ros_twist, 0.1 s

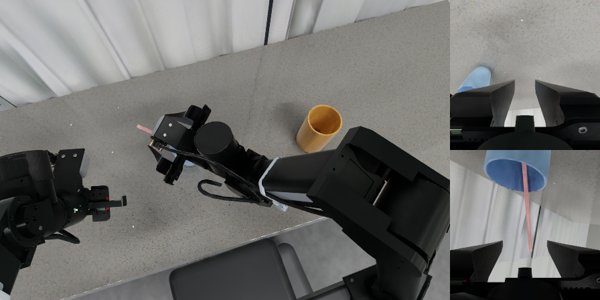R 436 47 191, 75 58 -34, -65 74 -18, 73. L 340 208 196, 29 -12 -95, 29 96 -4, 29. Camera 156 5 763, 32 -11 -94, -35 -94 -1

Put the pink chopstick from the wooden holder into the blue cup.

right_twist: {linear: {x: -0.094, y: -0.097, z: 0.063}, angular: {x: 0.00, y: -0.04, z: -0.01}}
right_gripper: {position: 0.084}
left_twist: {linear: {x: 0.000, y: 0.000, z: 0.000}, angular: {x: 0.00, y: 0.00, z: 0.00}}
left_gripper: {position: 0.030}
